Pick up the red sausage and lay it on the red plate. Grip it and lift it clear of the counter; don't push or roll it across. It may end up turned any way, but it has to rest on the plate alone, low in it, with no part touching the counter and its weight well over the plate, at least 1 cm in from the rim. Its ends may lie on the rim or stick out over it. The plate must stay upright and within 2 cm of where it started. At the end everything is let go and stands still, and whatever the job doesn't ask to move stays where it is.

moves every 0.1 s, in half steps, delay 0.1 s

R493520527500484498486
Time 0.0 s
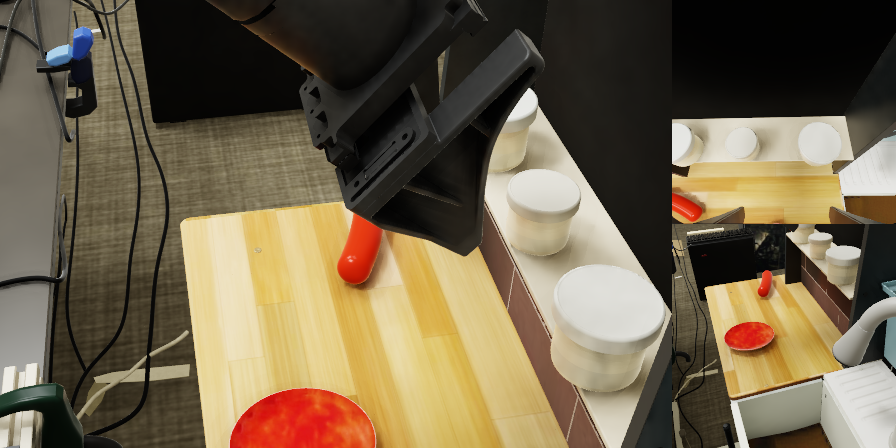C539 R516571348574566513516502401074

R486540554500468496486
R477570585497444494494
R470596608496422496507
R471602614495410494500
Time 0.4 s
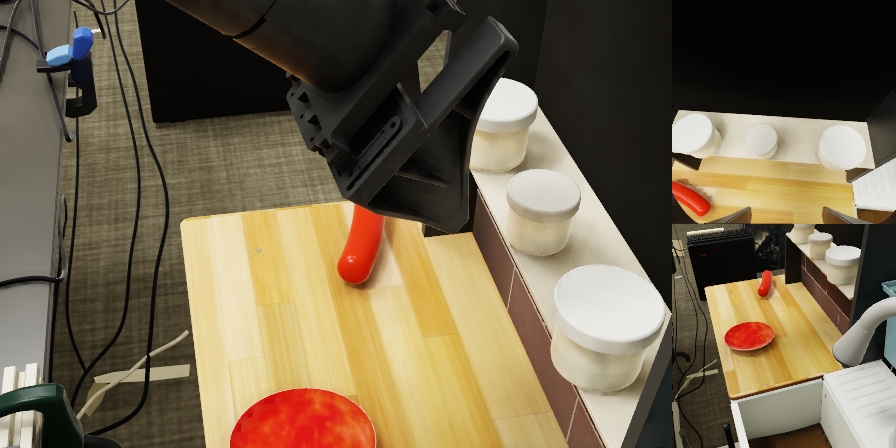C539 R514575355573564523529501404061

R473596614497404490500
R475592614498400486500
R475596616498398486500
R473608616499400488500
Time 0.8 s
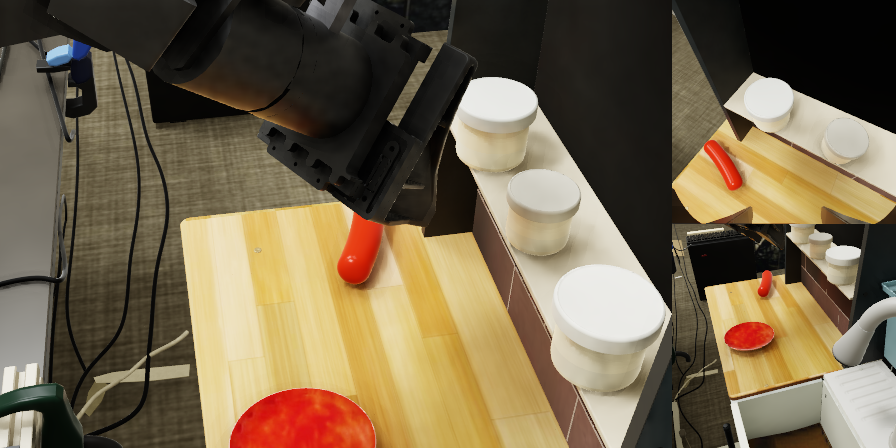C539 R510587371559562552567498426059

R467616614497404490500
R465604601499422492500
R467590586499440492500
R475570559501462494500
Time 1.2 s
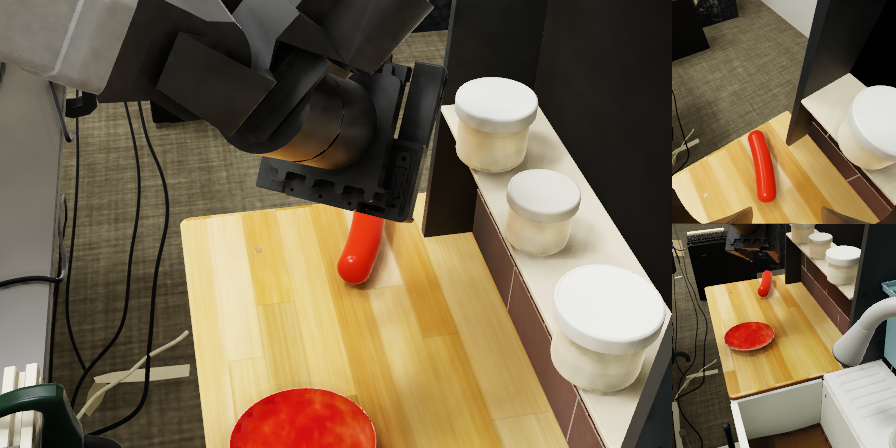C539 R507602387535561571591494460059

R481558542502478498500
R484546522500488500500
R483542512498492504500
R482540504497492506500
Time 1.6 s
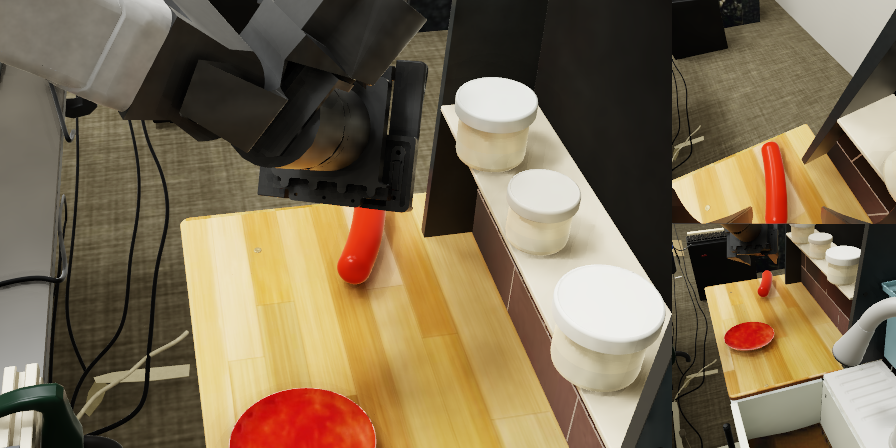C539 R506605394531558576595490469059

R480542500495494509500
R478544499495494511500
R478544499495494511500
R478540499495494511500
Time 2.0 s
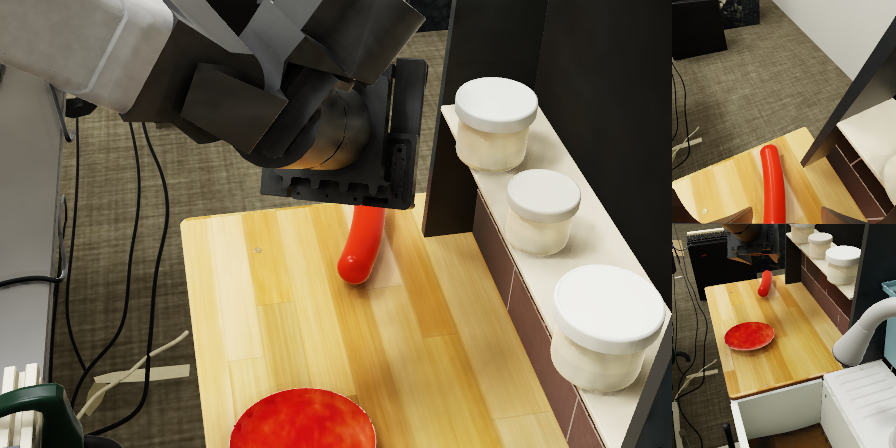C539 R506606394530558576595490470059

R484526500497496506500
R492510501
hold
hold
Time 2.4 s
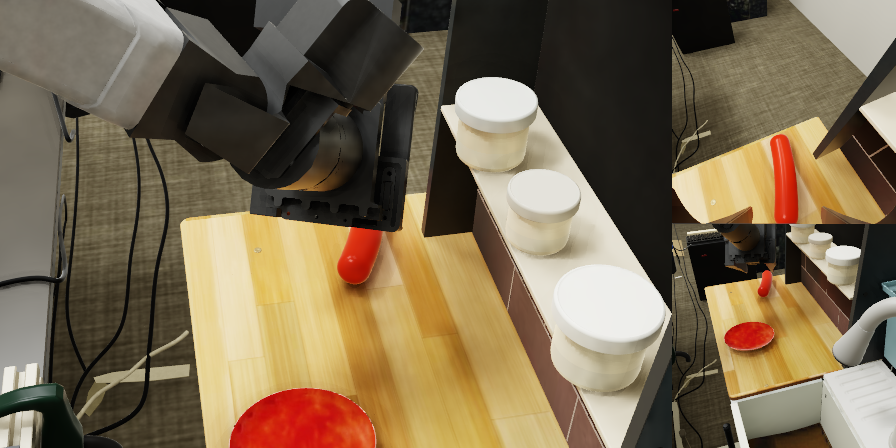C539 R504610394527560575596493472059

hold
R506512521
R513524545
R515522541
R522526534500506500500
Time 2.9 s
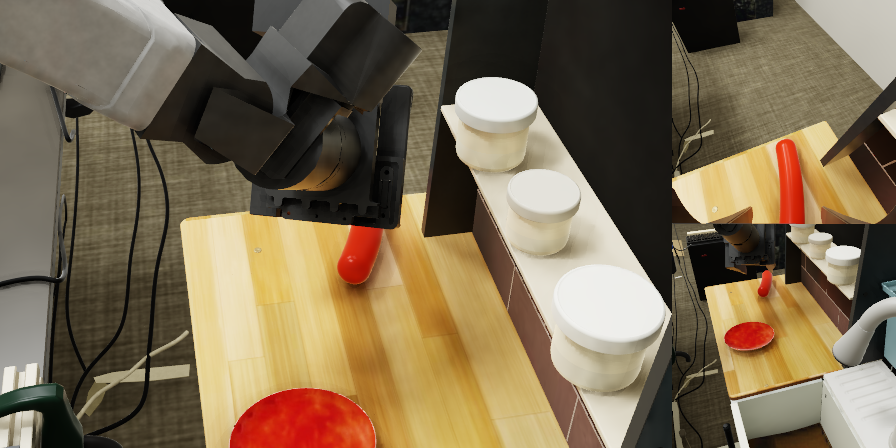C539 R503613398523561576597494476059

R535518524502512496500
R539520524503512494500
R533520522501510494500
R530512517501510494500
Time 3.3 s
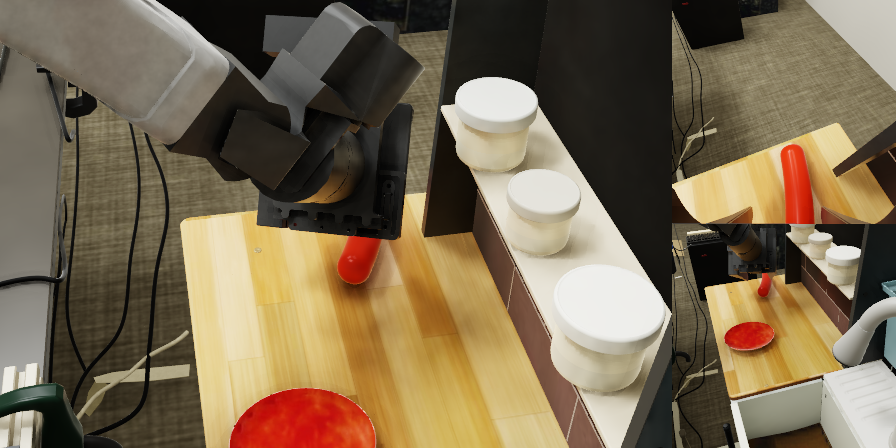C539 R504619402522561576597494477059

R525510511502512496500
R523510507502512498500
R521512504500512498500
R516516500500510500500
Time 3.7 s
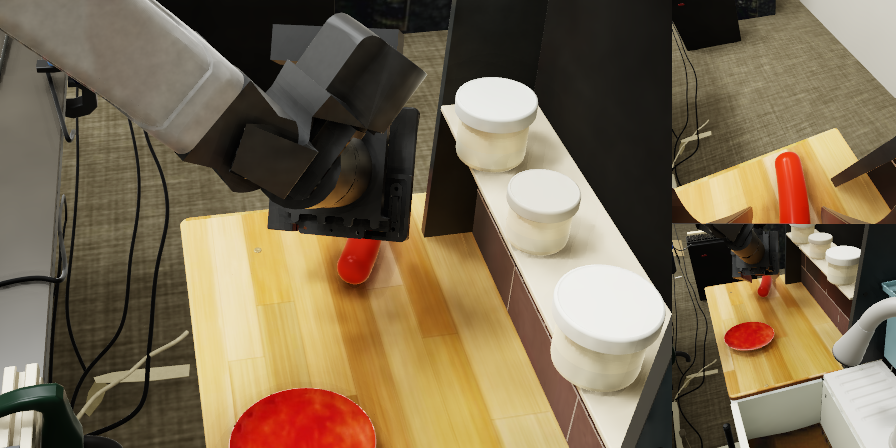C539 R506622404524560577597492476059

R514520498498510500500
R512520499498510502500
R512516497498510502500
R512508497498510502500
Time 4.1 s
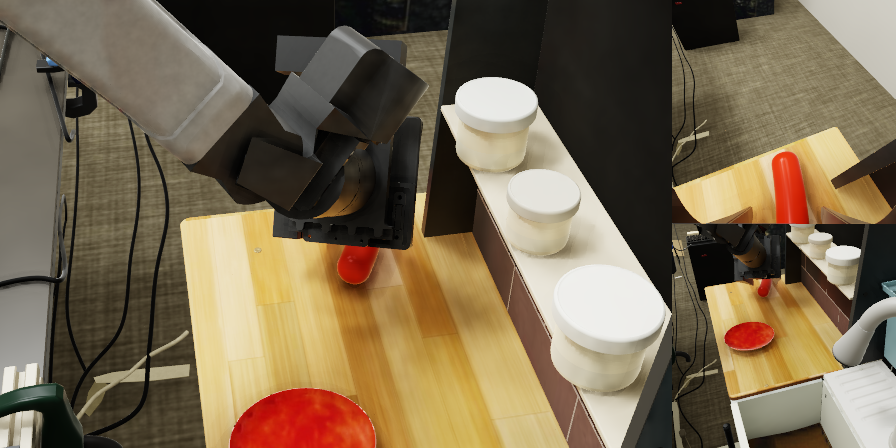C539 R507624405524560577597492476059

R510504497500510500500
R510504497498510500500
R509504495498510502500
R509504495498508502500
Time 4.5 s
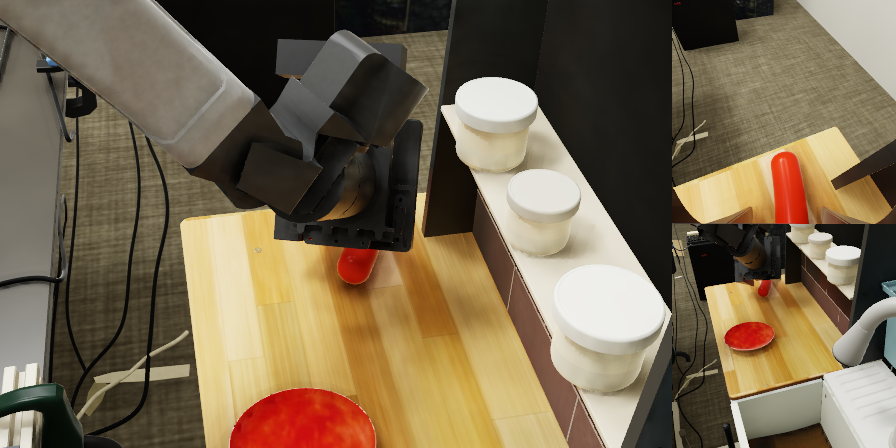C539 R507624405525559577597492475059

R507502495498508502500
R508500497
R506498499
R504498500
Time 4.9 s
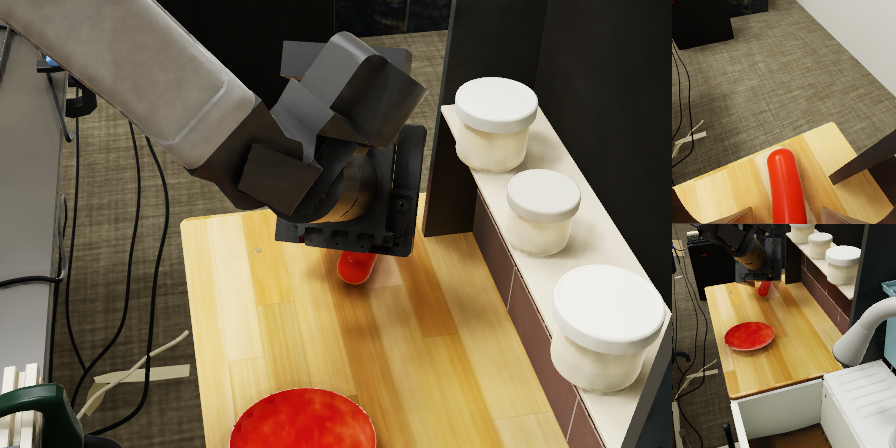C539 R507625404526560575596493472059

R504496502
R502496502
R502496502
R502496502
R502496502
R502496502
R502496502
R502496502
R502496502
R502496502502498498460
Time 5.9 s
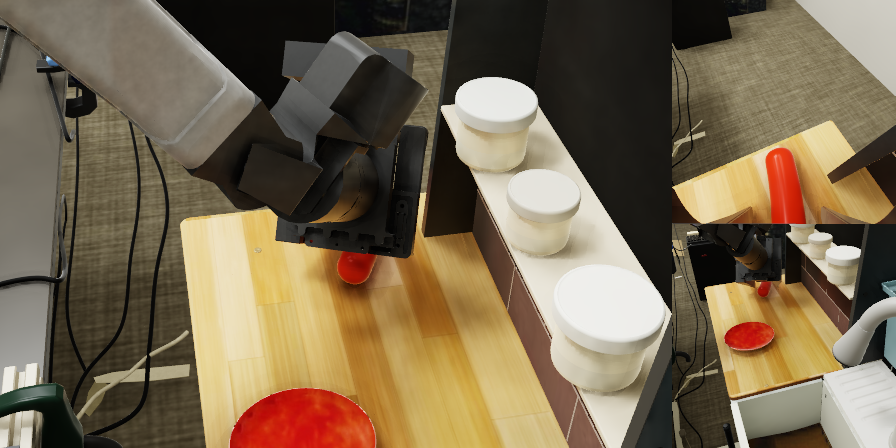C539 R507625404527561575596493472059

R502496502502498498460
R502496502502498498460
R502496502502498500474
R502496502502498500476
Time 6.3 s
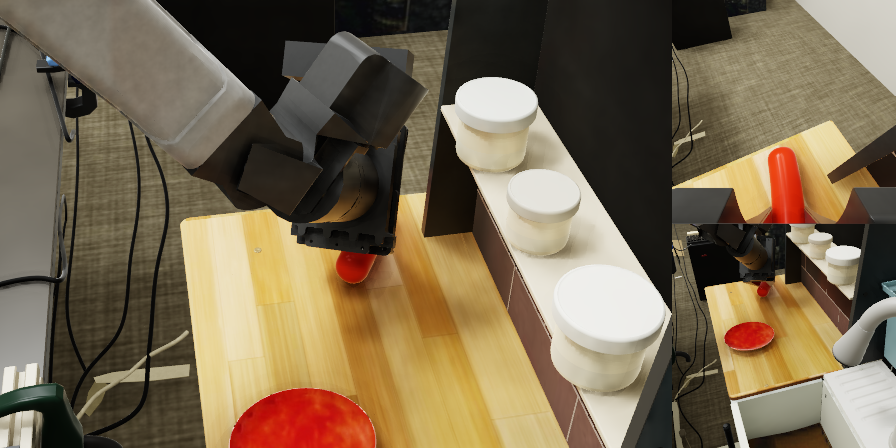C539 R507625404527561575596493472024

R500496504502498500477
R498498504502498500477
R495474491
R491452475
R484438447500504500490
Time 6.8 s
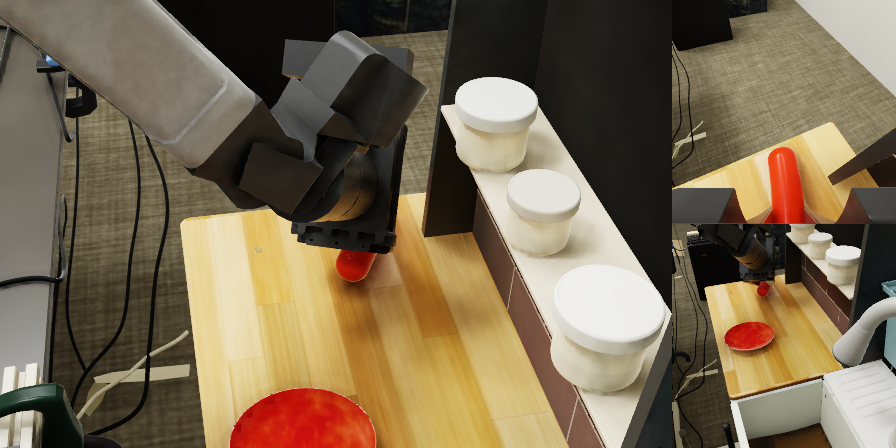C539 R507625404526560575596494472023

R479426422502510500490
R472438394502518502490
R456470374499524510490
R440508364496528521490
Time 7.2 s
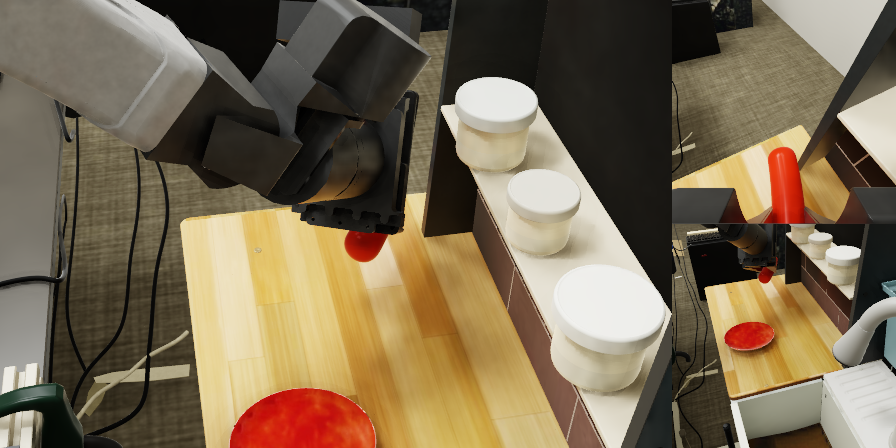C539 R510611394536555576593490464023

R435524367497528525490
R436530378497526523490
R441532390498522520490
R443538406500516518490
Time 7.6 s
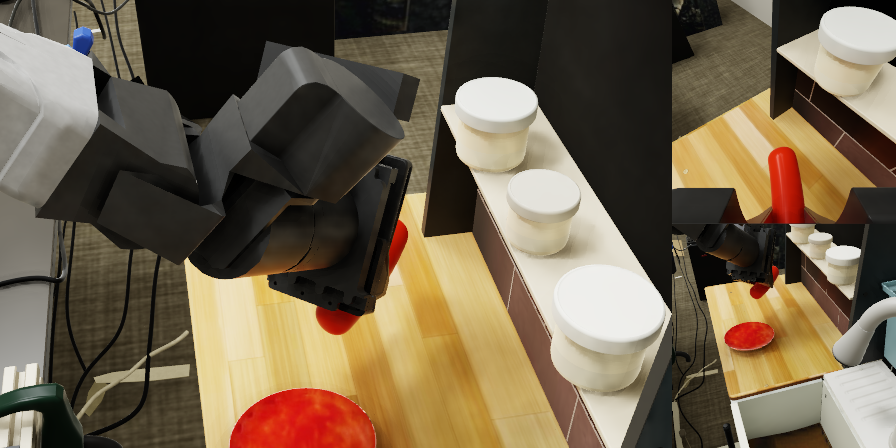C539 R506610373546557568585495447023

R446544418500512516490
R446548436500504514490
R450548449499498510490
R454544465501494508490
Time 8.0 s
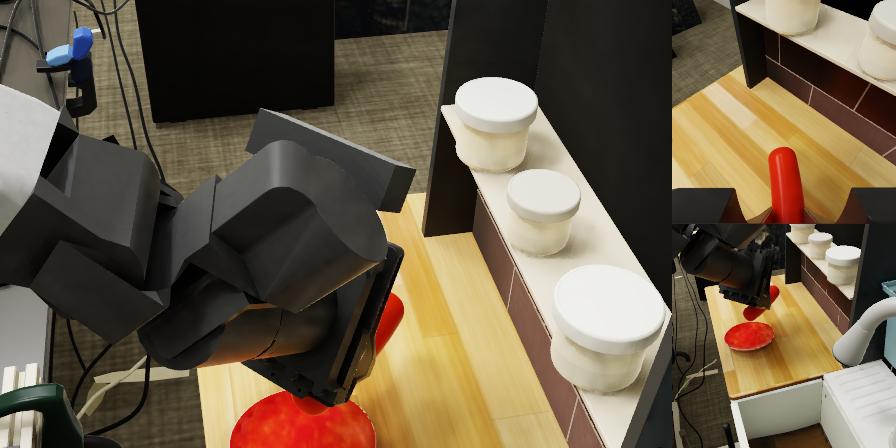C539 R503614357551558563579499438023

R457546475501492508490
R460544488501492508490
R461544496499492510490
R464536502499494510490
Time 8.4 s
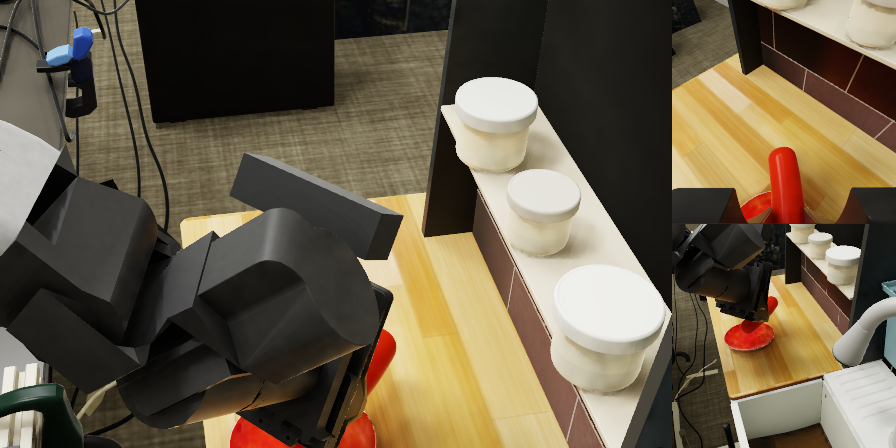C539 R502617354550558564579498439023

R470528501501496508490
R472524501501498508490
R472526501501498508490
R472524501501498508490
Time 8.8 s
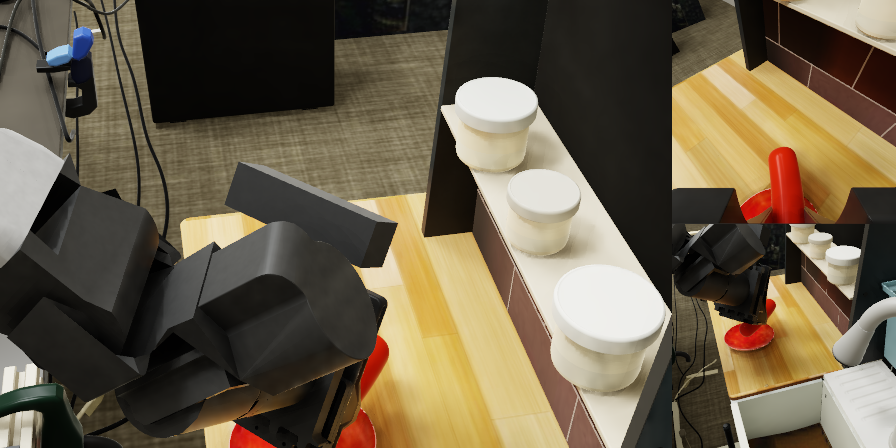C539 R501618354549558565580498441023

R472524501501498508490
R478520500501500508490
R488510499
R494504501
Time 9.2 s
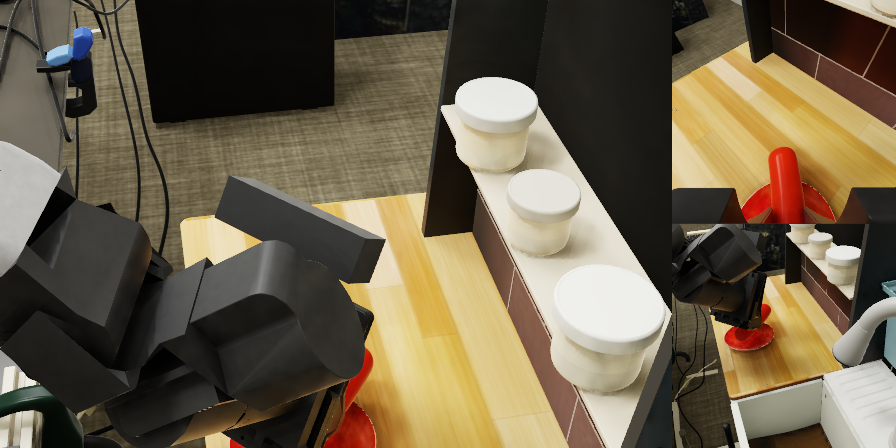C539 R499621354547559565581501441023

R494502501
R494502501
R494502501
R496502500
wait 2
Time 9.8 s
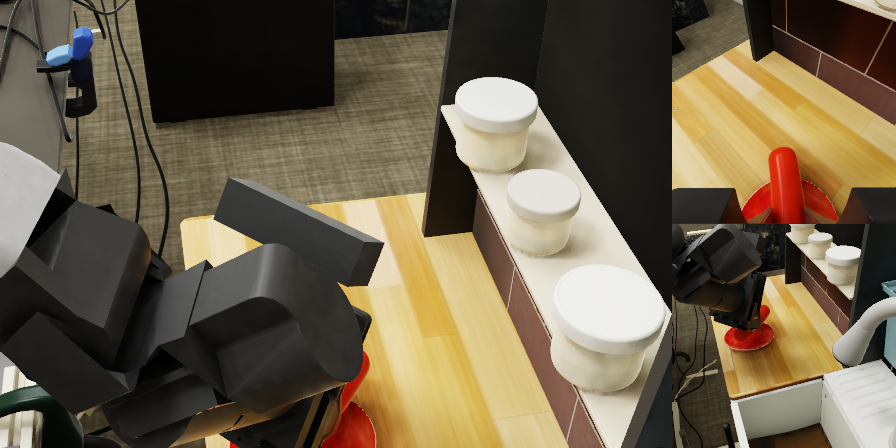C539 R498621354547560565581502441023

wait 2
R500500500500500500540
R500500500500500500540
R500500500500500500540
R500498500500500500527
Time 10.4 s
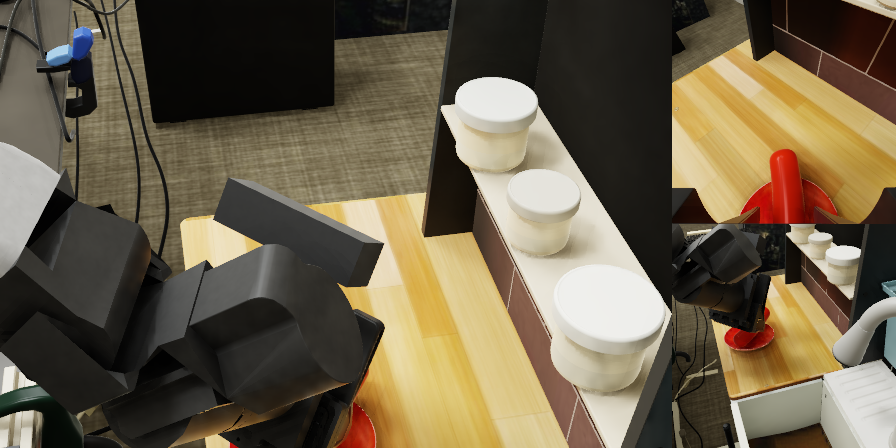C539 R498621354546560565581502441057

R500478498500500500507
R500456498500500500505
R499430494
R509404491499500492500
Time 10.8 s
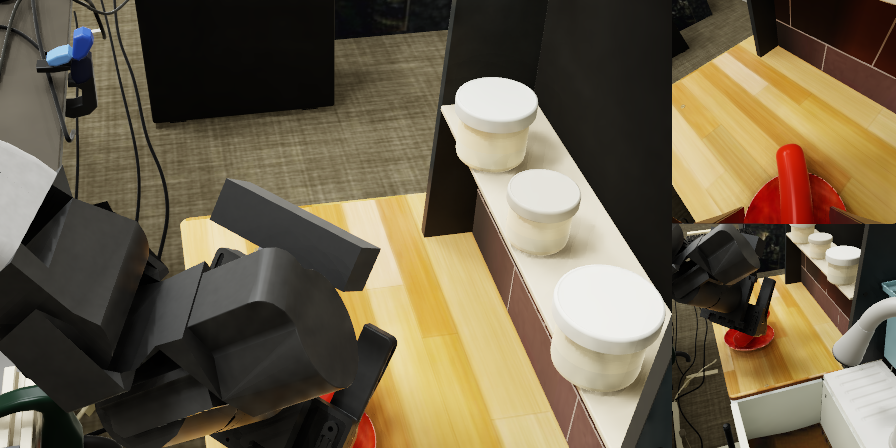C539 R496621354544561566580506441074

R511404489499500490500
R503418490497498494500
R493442491
R493454493
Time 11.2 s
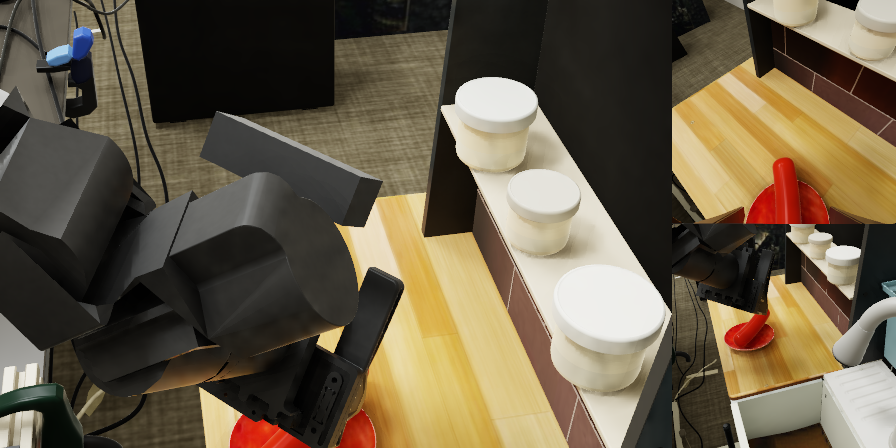C539 R497608352546560565580503440074

R497464494
R502470496499498494500
R508470497499498490500
R514470496499498488500
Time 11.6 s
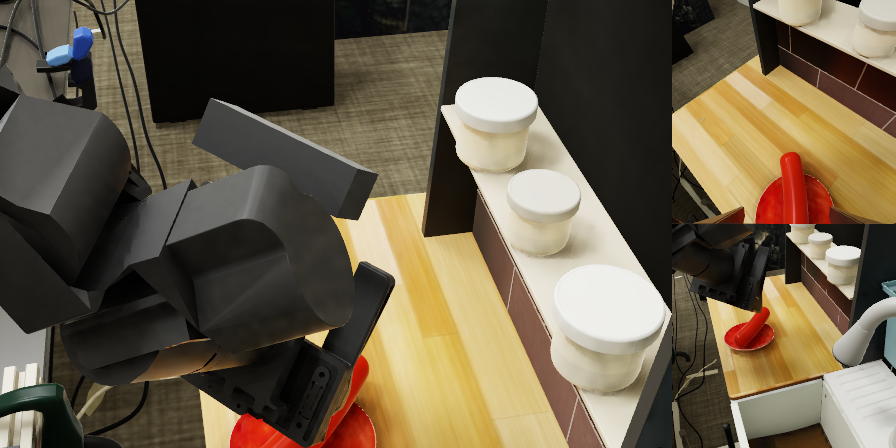C539 R494607352544562566580506441074

R516470498499498488500
R516472498497500488500
R516474498497500490500
R510482499497500492500
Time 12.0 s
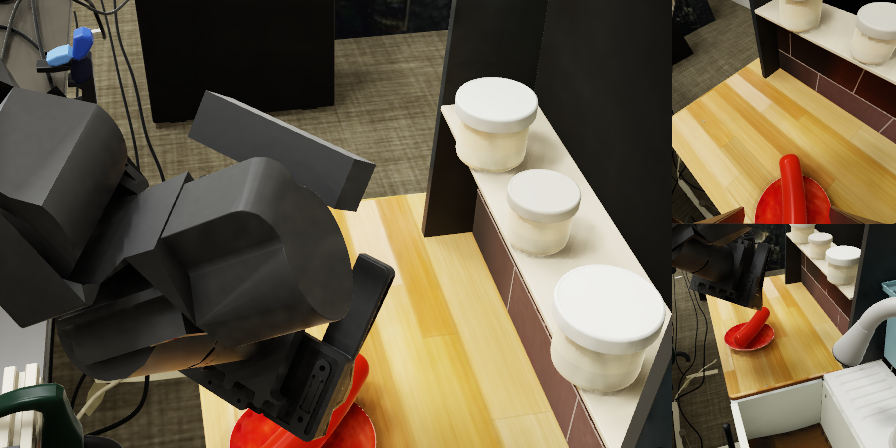C539 R495605352546560566581503441074

R506492497
hold
hold
hold
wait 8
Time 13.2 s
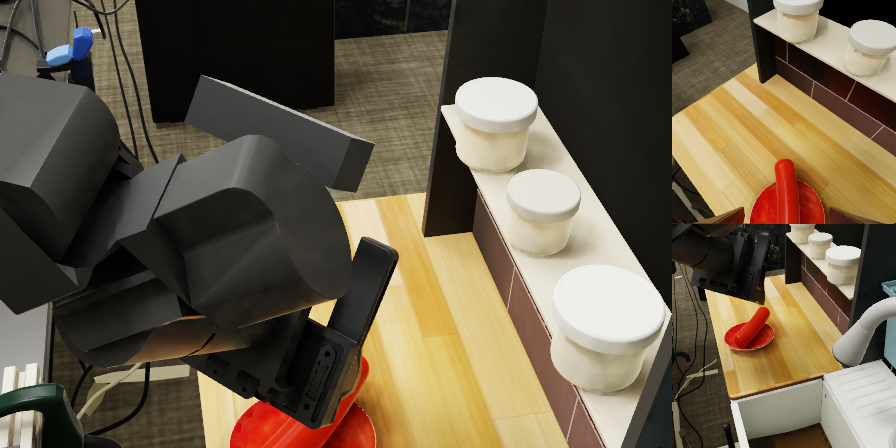C539 R496603351547560565581501441074

hold
hold
hold
hold
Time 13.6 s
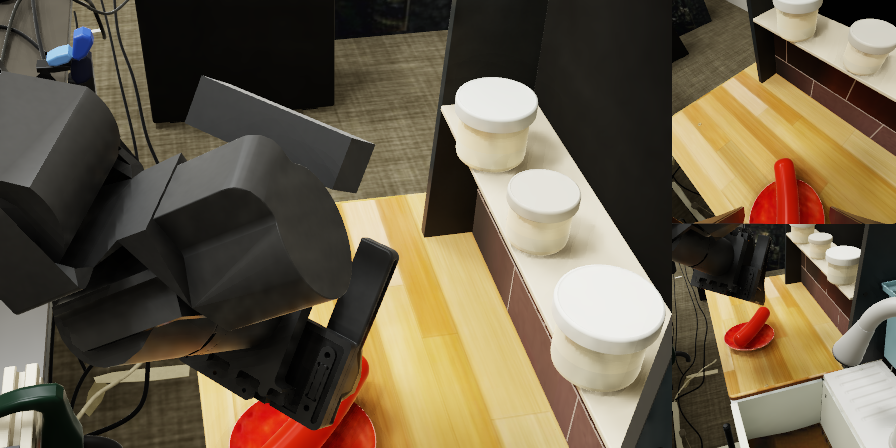C539 R496604351547560565581501441074

done
